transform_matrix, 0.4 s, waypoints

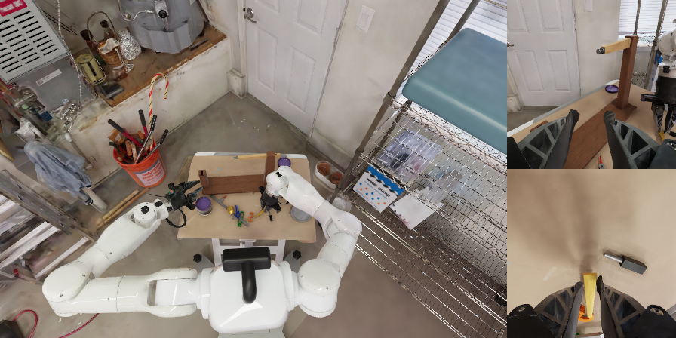R 399 -87 29, -15 22 -96, -83 -56 1, 12. L 425 195 240, 66 -68 -31, -72 -70 0, 31. Camera -99 3 1283, 50 -3 -86, -3 -100 2
right matrix: 0.534 -0.832 -0.152 0.399 -0.803 -0.555 0.216 -0.087 -0.264 0.007 -0.964 0.029; gripper: 0.012
left matrix: 0.217 -0.716 0.664 0.425 -0.217 -0.698 -0.682 0.195 0.952 0.004 -0.307 0.240; gripper: 0.031

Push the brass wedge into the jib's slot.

right matrix: 0.715 -0.671 0.198 0.439 -0.689 -0.724 0.035 -0.101 0.120 -0.162 -0.979 0.136; gripper: 0.000
left matrix: 0.216 -0.716 0.664 0.425 -0.216 -0.698 -0.683 0.195 0.952 0.004 -0.306 0.240; gripper: 0.032
